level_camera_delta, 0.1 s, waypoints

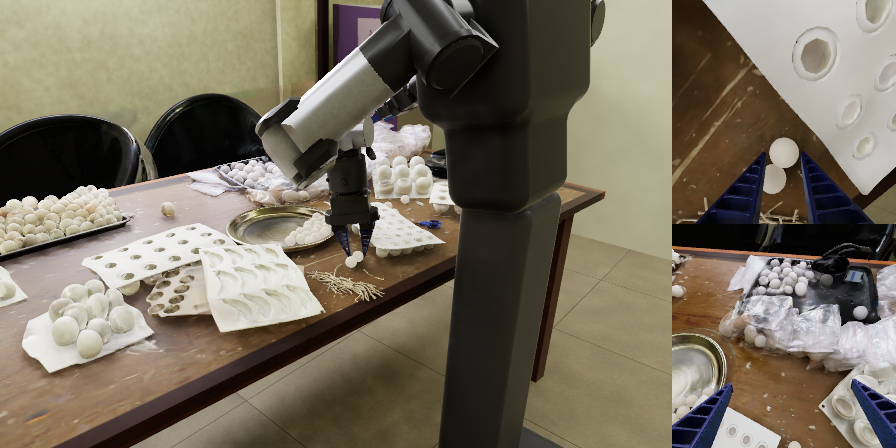R 114 288 1436, -68 54 49, 59 0 81, 103. L 49 521 1081, 14 99 -2, 98 -14 -15, 33. Camera 543, 0 38 92, 100 0 0

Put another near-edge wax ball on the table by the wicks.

L500500500500500500497
